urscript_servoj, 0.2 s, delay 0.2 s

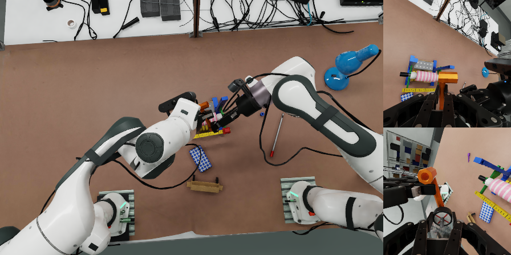R joints -2 -3 37 -115 62 105 -25, 347 -29 427, -40 74 -55, 38 -41 -83, 44. L joints -39 -12 -12 -120 -2 141 -68, 388 19 452, 38 -41 -83, 17 -85 50, 14. Camera 237 72 1203, 14 -1 -99, -7 -100 0
servoj([-0.0379, -0.0590, 0.6449, -2.0086, 1.0883, 1.8366, -0.4299]) # right
rq_move(128) # right
servoj([-0.6833, -0.2051, -0.2154, -2.0965, -0.0334, 2.4686, -1.1897]) # left
rq_move(215) # left

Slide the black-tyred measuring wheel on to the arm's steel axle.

servoj([-0.0349, -0.0601, 0.6395, -2.0050, 1.0788, 1.8312, -0.4249]) # right
rq_move(246) # right
servoj([-0.6825, -0.2046, -0.2167, -2.0939, -0.0318, 2.4692, -1.1910]) # left
rq_move(255) # left
